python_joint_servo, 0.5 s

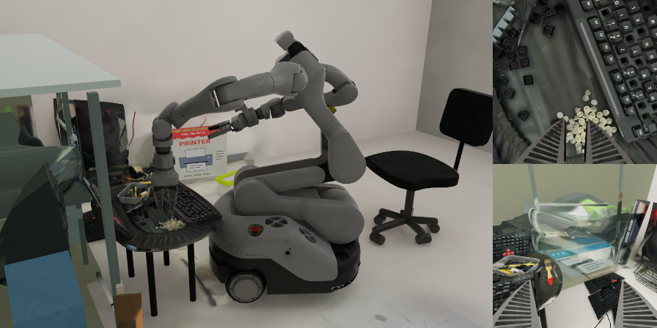R joints -128 4 9 -163 4 -16 7, 336 -263 213, 93 0 -36, 1 -100 2, 119. L joints -44 53 117 -104 -28 50 -51, 490 256 53, 1 0 -100, -99 -10 -1, 27. Base. Camera 249 1891 837, -4 -94 -34, -100 4 0
right.servo_j([-2.240, 0.062, 0.156, -2.849, 0.078, -0.275, 0.116])
right.gripper.move(0.119)
left.servo_j([-0.774, 0.923, 2.037, -1.811, -0.486, 0.876, -0.898])
left.gripper.move(0.027)
base.move(0.000, 0.000, 0.000)

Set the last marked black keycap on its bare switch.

left.servo_j([-0.636, 0.834, 1.848, -1.540, -0.705, 1.121, -0.768])
left.gripper.move(0.028)
